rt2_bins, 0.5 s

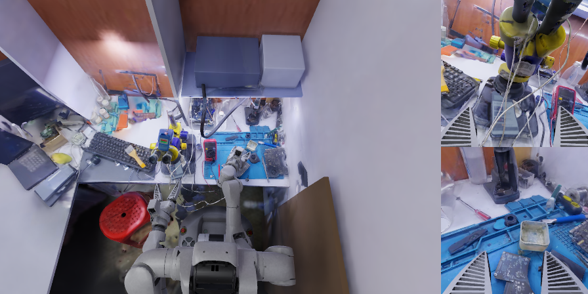R 594 -139 61, 70 -31 -64, -40 -92 1, 80. L 342 258 177, 93 0 -37, 13 -94 32, 119. Camera 58 -6 1338, 40 0 -92, 4 -100 1

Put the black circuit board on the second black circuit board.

0 133 130 128 128 129 126 82 128 128 128 128 128 128 2
